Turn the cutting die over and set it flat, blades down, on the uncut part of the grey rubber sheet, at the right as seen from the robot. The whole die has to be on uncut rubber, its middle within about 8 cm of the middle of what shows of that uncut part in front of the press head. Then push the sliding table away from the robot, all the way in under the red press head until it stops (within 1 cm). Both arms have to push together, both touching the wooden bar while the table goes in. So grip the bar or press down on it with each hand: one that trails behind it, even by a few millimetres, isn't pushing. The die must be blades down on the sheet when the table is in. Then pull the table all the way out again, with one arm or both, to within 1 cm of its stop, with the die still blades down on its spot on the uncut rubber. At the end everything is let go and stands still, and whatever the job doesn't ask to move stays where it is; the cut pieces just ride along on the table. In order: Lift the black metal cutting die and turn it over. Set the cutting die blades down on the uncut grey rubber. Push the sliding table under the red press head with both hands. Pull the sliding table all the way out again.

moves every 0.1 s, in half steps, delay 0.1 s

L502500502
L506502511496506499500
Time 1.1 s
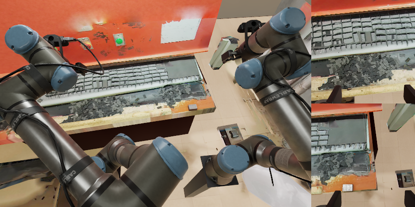C556 R583633400495588548600501510087 L404634381496588547600500508087

L514506526492512499500
L524510544488520498500
L534516558486526498500
L546522572482532499500
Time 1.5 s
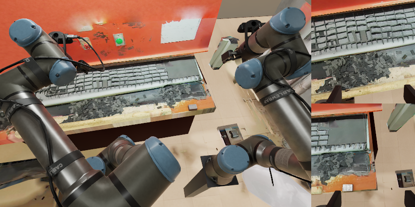C556 R583633400495588548600501510087 L407636387501591542600499499087

L562530584480536501500
L583542597475542504500
L605554607475546506500
L629570610473550508500
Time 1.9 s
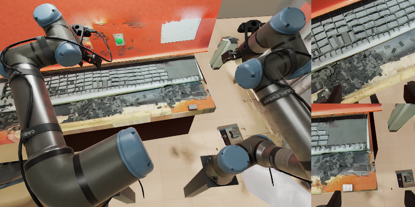C556 R583633400495588548600501510087 L420642403508596528597499475087

L656584608474550510500
L681598600474554514500
L707612588475556517500
L727626566475558519500
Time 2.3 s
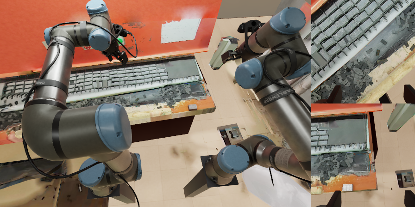C556 R583633400495588548600501510087 L449658422507599508584499445087

L744638543477556521500
L753646514480556523500
L753652485484556526500
L745654460486554524500
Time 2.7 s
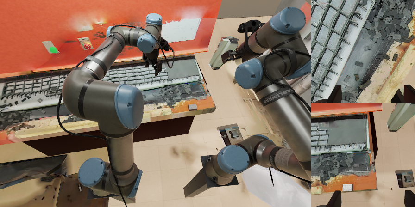C556 R583633400495588548600501510087 L494683429493600493559499419087

L729652439490550525500
L708644422493546521500
L681632412495542519500
L653616412495536518500
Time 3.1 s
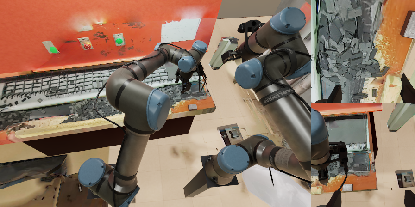C556 R583633400495588548600501510087 L535711417476597492530500405087

L619596423496530514500
L584572438498522512500
L548544461499514506500
L523520483
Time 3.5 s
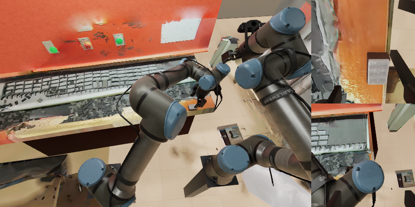C556 R583633400495588548600501510087 L556727404467594496513500401087

L507506497
L502504498
hold
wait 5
L498512498500500500474
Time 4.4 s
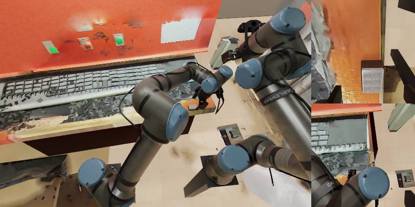C556 R583633400495588548600501510087 L558729403466594496511500401087

L497522495500500500474
L497524495500500500475
L494526497500500500491
L492528499
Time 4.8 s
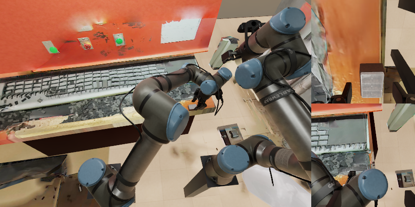C556 R583633400495588548600501510087 L557732402466594496511500401062

L490526499
L492518501500500500492
L492514499500500500492
L494510499500500502460
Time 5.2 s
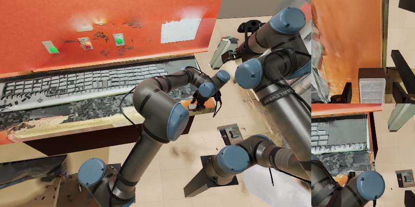C556 R583633400495588548600501510087 L556736402466594496511500401058

L496506501500500502460
L498502502500500500460
L500500500500500500463
L498488502501500494464
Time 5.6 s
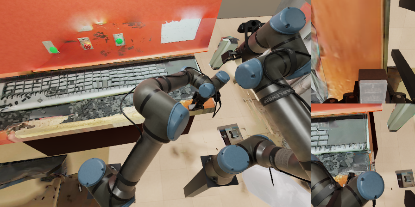C556 R583633400495588548600501510087 L556737402466594496511500401036

L498478502500500490464
L495468503502500486490
L495464507503500478490
L493464507504500472490
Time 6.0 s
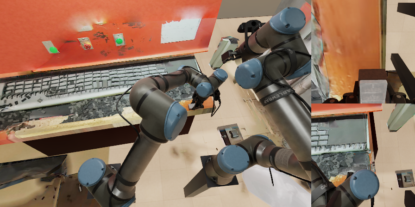C556 R583633400495588548600501510087 L556734402472596497510500401036

L493464509503500468490
L493466509502500470490
L490466511502500470490
L489466508504500470490
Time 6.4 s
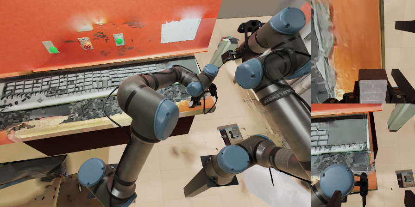C556 R583633400495588548600501510087 L554728403491600498510499401036

L493478507503500482490
L495488503501498492490
L500496502
hold
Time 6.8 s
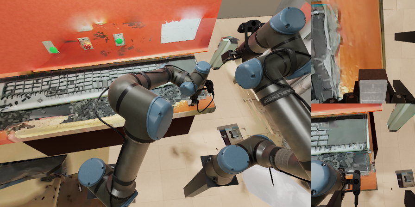C556 R583633400495588548600501510087 L553725404501600499510499401036

L500496502
L500496502
L500496502
hold
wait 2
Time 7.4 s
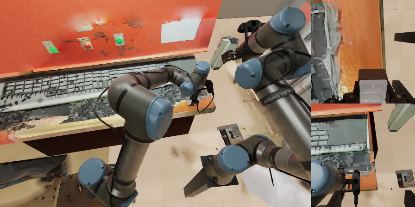C556 R583633400495588548600501510087 L553725404501600499511499401036

hold
R491508503499500508500 L495490505501502492490
R483518506500500514500 L489480508502502486490
R478524509499502518500 L487476508503500482490
R478524509499502518500 L487478508501500482490
R480522509499502520500 L487478508501500480490
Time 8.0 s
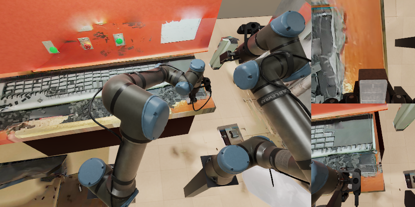C556 R580636401488587548599509509087 L552721406510600501511500401036

R481522507499500520500 L486478510501500480490
R481524507499500518500 L487476508503500480490
R478524509499502518500 L486476510503500482490
R478524509499502518500 L485478508503502482490
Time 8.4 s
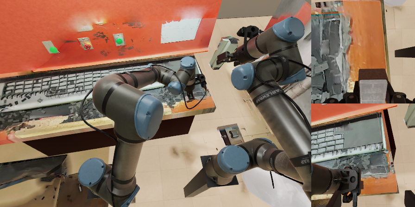C556 R577640402477585547597521509087 L549717408522597502511500401036

R478522509499502520500 L487478508501500482490
R479524507497500520500 L487478508501500480490
R481524507497502518500 L486478510501500480490
R481524507497502518500 L484478510501502480490
